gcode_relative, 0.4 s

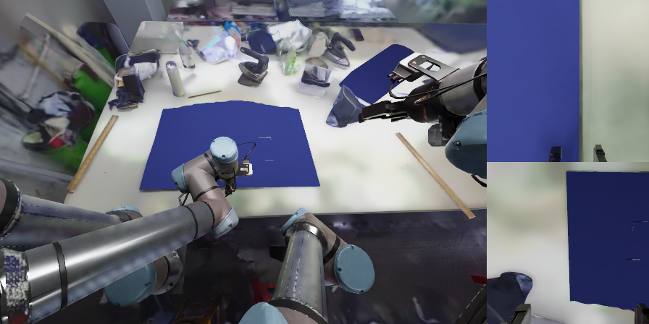R 368 -367 420, 45 1 -89, 1 100 1, 87. L 313 49 60, 0 0 -100, -100 1 0, 30. Camera 77 13 769, 44 -4 -90, -4 -100 2

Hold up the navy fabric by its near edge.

T2 G91 G1 X1.2 Y-0.2 Z-25.0 A0.0 B0.0 C0.0 S30.1
